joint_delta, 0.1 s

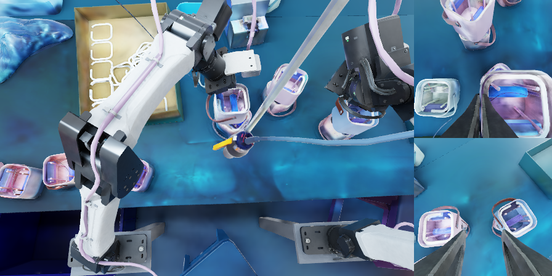R joints 17 87 80 -58 32 47, 358 -292 242, 49 -40 -77, -60 -80 3, 44. L joints -32 132 128 -66 26 51, 405 -30 168, 2 -54 -84, -100 -5 0, 2. Camera 105 60 691, 29 -3 -96, -4 -100 2

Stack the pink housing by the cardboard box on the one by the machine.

R500500500500500500501 L483550566470501503498
